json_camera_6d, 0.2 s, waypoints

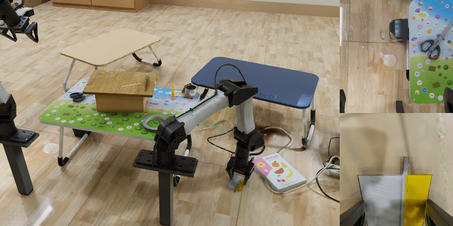R 303 292 1466, 0 85 52, 86 26 -43, 60. L -586 -302 1346, 14 55 83, 97 10 -23, 98. Camera 1037, 0 -85 -53
{"right": {"position": [0.303, 0.292, 1.466], "rotation": [0.502, -0.454, 0.736, 0.865, 0.262, -0.428], "gripper": 0.060}, "left": {"position": [-0.586, -0.302, 1.346], "rotation": [0.208, -0.833, 0.514, 0.967, 0.097, -0.233], "gripper": 0.098}}

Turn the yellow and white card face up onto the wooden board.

{"right": {"position": [0.299, 0.245, 1.440], "rotation": [0.490, -0.551, 0.675, 0.871, 0.268, -0.413], "gripper": 0.058}, "left": {"position": [-0.563, -0.300, 1.340], "rotation": [0.248, -0.858, 0.450, 0.935, 0.090, -0.342], "gripper": 0.098}}
